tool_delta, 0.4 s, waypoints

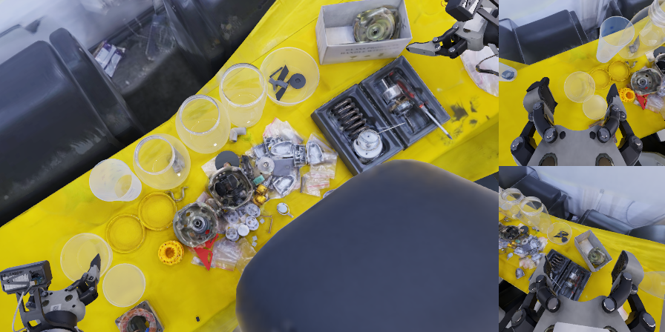R 298 682 384, -75 50 44, 44 -12 89, 114. L -335 812 -42, -19 63 75, 97 2 22, 96. Camera 979, 0 98 17, 100 0 0

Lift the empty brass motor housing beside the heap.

R507461517511516471491 L509542507480492529470
